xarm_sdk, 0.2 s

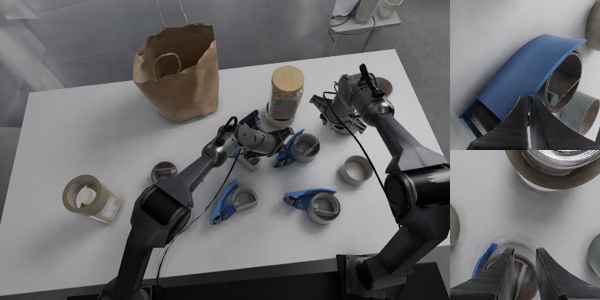R 404 -298 118, 15 -6 -99, -71 -71 -6, 18. L 369 -153 71, 11 -65 -75, 10 -74 66, 0. Camera 15 14 871, 42 1 -91, -11 -99 -6
right.set_servo_cartesian([403.8, -298.5, 118.5, -176.3, -8.4, -45.6])
right.set_gripper_position(148)
left.set_servo_cartesian([368.6, -153.0, 70.6, 138.8, -0.8, 8.7])
left.set_gripper_position(0)

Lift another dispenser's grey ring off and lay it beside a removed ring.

right.set_servo_cartesian([353.7, -265.3, 104.1, -179.1, -1.4, -51.3])
right.set_gripper_position(153)
left.set_servo_cartesian([364.9, -152.2, 60.0, 140.3, 0.0, 7.9])
